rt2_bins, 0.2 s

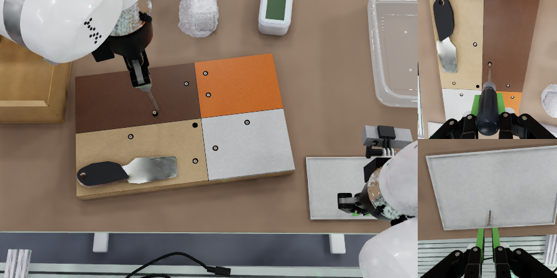R 300 -264 56, 3 0 -100, -3 -100 -1, 15. L 503 138 217, 0 0 -100, 96 27 0, 27. Camera 153 0 856, 34 3 -94, 1 -100 -3

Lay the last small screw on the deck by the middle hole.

0 127 127 122 127 132 110 210 128 128 128 128 128 128 255
